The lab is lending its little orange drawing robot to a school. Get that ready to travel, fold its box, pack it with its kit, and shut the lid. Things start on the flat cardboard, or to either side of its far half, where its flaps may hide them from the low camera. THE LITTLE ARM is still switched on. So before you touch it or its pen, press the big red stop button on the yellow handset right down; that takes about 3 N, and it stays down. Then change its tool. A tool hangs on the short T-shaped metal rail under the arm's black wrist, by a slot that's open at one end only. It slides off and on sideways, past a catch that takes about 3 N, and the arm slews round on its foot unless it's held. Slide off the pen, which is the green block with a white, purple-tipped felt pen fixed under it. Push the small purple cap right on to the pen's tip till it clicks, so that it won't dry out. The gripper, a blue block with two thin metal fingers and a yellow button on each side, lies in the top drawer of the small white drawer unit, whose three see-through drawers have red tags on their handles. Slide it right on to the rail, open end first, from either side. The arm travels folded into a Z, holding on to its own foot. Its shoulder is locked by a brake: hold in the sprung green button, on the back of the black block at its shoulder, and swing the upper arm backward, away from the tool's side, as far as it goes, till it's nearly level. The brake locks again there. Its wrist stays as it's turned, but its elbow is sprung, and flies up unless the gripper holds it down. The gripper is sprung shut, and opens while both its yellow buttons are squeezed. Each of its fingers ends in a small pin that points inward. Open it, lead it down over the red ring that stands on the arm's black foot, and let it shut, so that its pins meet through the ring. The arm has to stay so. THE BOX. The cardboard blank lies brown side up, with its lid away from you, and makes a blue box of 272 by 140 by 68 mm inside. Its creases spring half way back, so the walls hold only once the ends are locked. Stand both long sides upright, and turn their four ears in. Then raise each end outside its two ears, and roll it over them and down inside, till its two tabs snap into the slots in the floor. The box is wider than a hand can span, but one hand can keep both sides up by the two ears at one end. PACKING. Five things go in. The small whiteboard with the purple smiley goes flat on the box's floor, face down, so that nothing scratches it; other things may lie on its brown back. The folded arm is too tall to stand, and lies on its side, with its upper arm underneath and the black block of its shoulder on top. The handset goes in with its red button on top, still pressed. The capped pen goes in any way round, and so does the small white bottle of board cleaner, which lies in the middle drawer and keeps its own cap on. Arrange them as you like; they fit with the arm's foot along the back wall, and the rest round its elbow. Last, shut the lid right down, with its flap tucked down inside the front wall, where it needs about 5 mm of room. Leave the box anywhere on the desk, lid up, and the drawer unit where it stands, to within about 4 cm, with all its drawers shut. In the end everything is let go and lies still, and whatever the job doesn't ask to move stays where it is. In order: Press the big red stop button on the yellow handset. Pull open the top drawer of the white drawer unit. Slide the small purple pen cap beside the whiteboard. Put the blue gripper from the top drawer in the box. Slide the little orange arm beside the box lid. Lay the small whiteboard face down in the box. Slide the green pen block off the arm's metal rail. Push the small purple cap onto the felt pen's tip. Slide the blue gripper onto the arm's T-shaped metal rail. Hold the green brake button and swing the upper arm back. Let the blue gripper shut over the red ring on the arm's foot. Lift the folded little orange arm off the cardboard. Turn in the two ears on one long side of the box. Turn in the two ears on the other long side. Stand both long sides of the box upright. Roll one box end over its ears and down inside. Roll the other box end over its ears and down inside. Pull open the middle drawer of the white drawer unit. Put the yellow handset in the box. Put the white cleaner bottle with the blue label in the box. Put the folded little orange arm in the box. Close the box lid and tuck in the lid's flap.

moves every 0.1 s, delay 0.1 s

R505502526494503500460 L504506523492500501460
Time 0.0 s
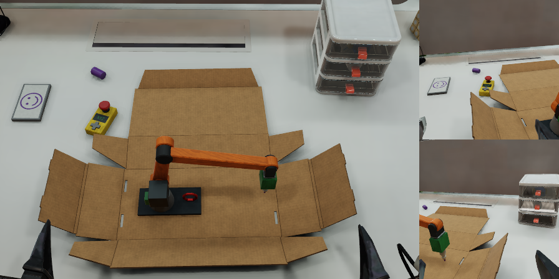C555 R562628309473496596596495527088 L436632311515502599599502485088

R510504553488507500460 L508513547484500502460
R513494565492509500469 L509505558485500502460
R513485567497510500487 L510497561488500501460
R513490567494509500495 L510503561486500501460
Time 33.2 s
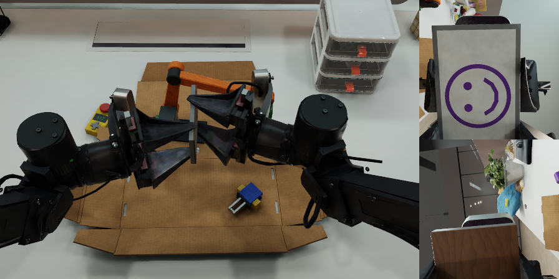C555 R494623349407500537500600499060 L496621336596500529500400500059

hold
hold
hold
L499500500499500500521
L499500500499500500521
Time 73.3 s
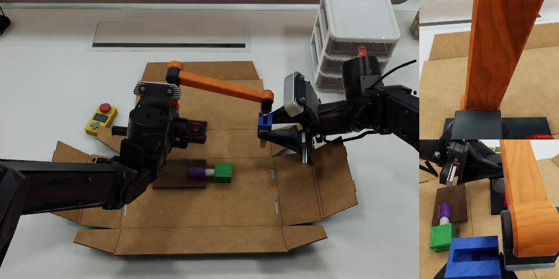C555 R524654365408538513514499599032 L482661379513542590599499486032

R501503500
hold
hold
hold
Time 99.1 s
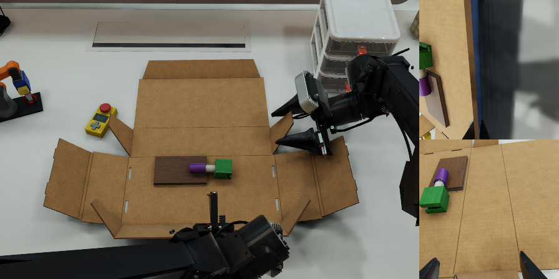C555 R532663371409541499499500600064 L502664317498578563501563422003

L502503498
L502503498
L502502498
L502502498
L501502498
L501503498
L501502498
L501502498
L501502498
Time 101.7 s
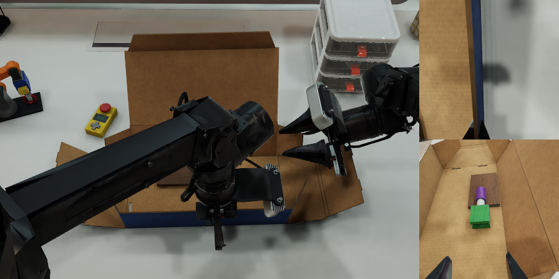C555 R533653354408539500499498600043 L504661324505600505503505400002

R503509483 L492505499500501505498
R504510485 L492505499500501505498
R504511486 L492504499500501505498
R504511486 L492505498500501505498
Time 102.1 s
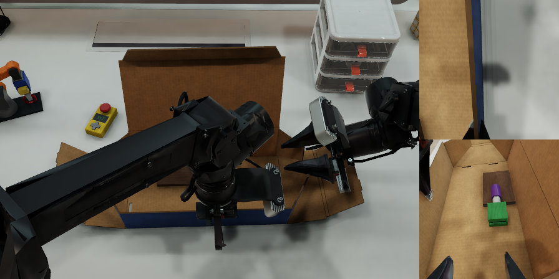C555 R533654347408539499499499600041 L504661324505600505503505400002

R504512486 L492505498501501505498
R504510492 L492505499501501505498
R503508497 L492505499500501506498
R502507499 L492505499500501506498
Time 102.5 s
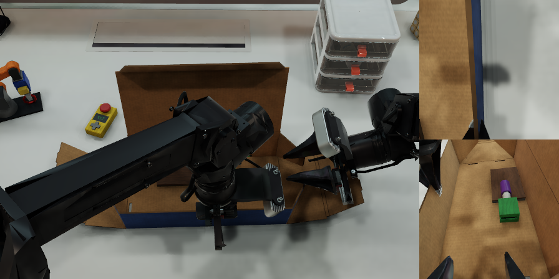C555 R534655344408539499499499600041 L504661324505600505503505400002

R502507499 L492505499501501506498
R502507498 L492505499501501506498
R502507498 L492505499501501506498
R502507499 L492505499501501506498
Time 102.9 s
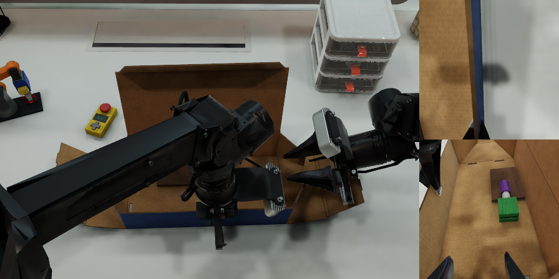C555 R534655344408539500499499600041 L504661324505600505503504400002

R501506499 L492505499501501506498
R501505499 L492505499501501506498
R500504499 L492505499501501506498
R500504499 L492505499501501506498
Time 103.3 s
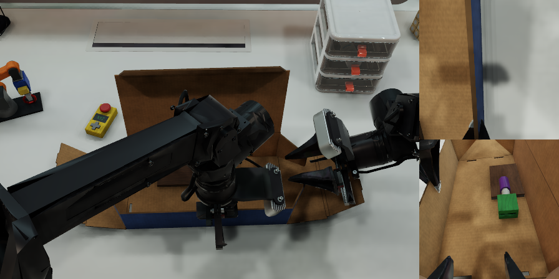C555 R535656344409541500499499600041 L504661324505600504503504400002

R500503500 L491505499501501506498
L491505499501501506498
L492505499501501505498
L492505499501501505498
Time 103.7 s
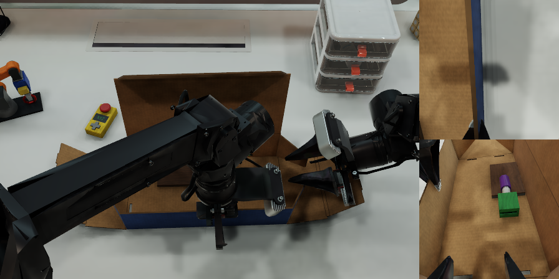C555 R535656344409541499499499600041 L504661324505600504503504400002

L492505499501501506498
L492505499501501506528
L491505499501501506528
L490501502504502506519
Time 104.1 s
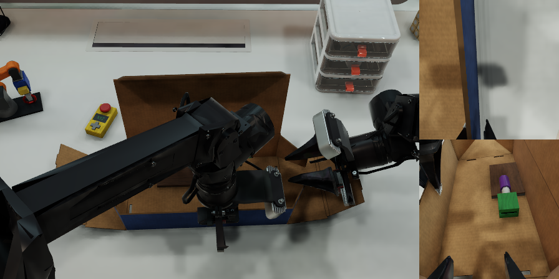C555 R535656344409541499499500600041 L505664322504600501503500400018

L492493509507501504500
L493493510506500503500
L495495508505500502500
L497497504503501501500
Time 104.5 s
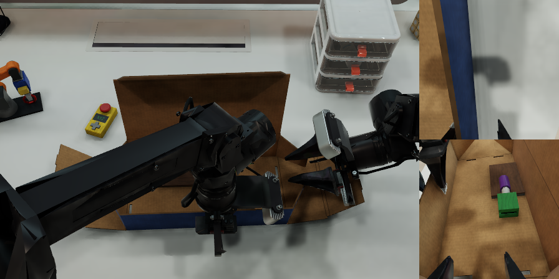C555 R535656344409541499499500600041 L503664322501600503502503400029

L499488503
L500479502
L499473500
L497473498
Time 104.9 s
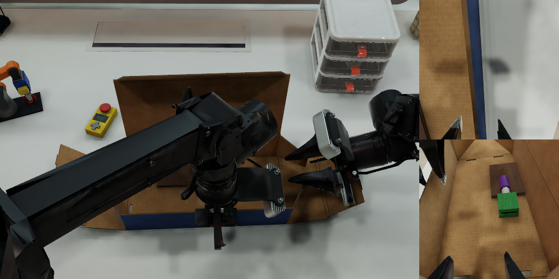C555 R535656344409541499499500600041 L503658324501600505502505400029

L485462501497493498479
L473452504496486494479
L462447507494479490490
L460448508494476487500
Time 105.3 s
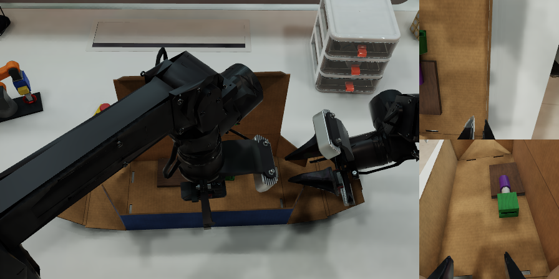C555 R535656344409541499499500600041 L497642325506600504512503401008

L456458507492473485500
L452464508491470483500
L446475510489465482500
L444483511487463481500
